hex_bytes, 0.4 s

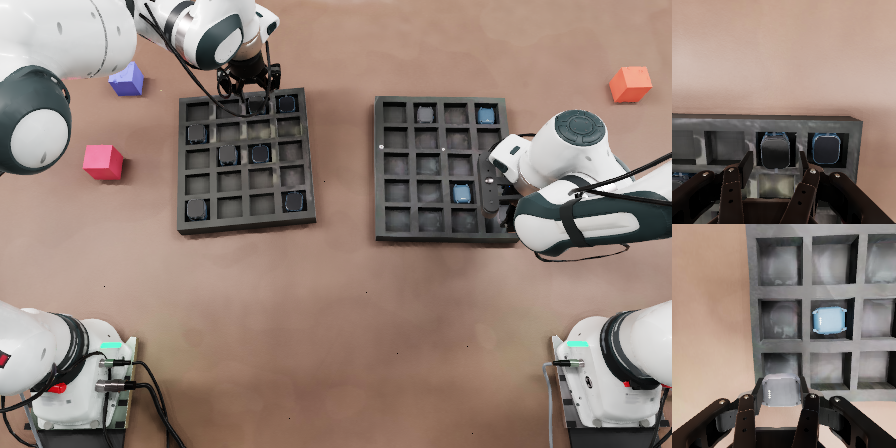R 349 952 370, 0 100 0, 1 0 100, 45. L -201 954 671, 0 100 0, 100 0 10, 57. Camera 1028, -1 94 34, 100 1 0

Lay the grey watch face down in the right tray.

7FB7FF802800800800F218017FF7FA8008008005C6
